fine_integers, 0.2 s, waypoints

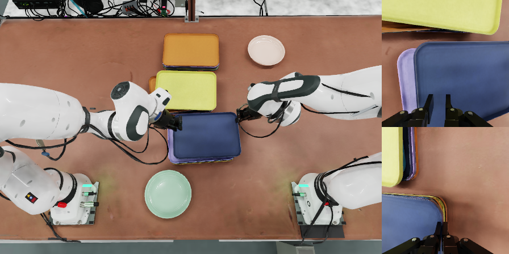R 303 -201 79, -1 43 -90, 4 -90 -43, 5. L 246 74 128, 1 -44 -90, 2 -90 44, 21. Camera -102 10 1043, 36 1 -93, 0 -100 -1
30293,-20128,7860,-27004,-534,17,485,24558,7391,12784,26901,284,34,2134

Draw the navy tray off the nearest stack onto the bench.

29183,-26586,9319,-26856,-297,171,0,24584,7260,11916,26890,287,32,2170
